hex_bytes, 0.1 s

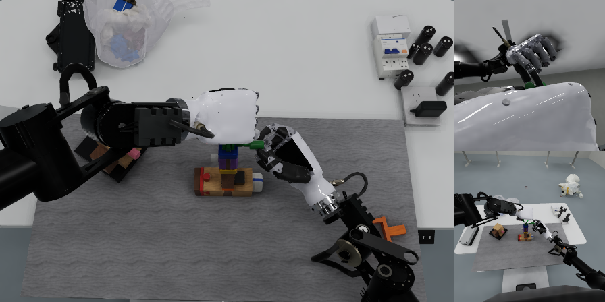R 53 721 290, -64 -76 10, 1 12 99, 13, tips -55 118 183, -63 158 202, -63 120 151, -83 124 141, -103 129 132. L 3 705 310, 0 99 17, 100 0 1, 35, tips 36 110 188, 38 181 198, 43 127 147, 64 131 139, 85 135 132. Camera 977, 0 93 36, 100 0 0

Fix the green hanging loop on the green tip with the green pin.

7E77FD810800800800FFF800800800800800800800800800800800800800800800800800800800800800FFF800800800800800800800800800800800800800800800
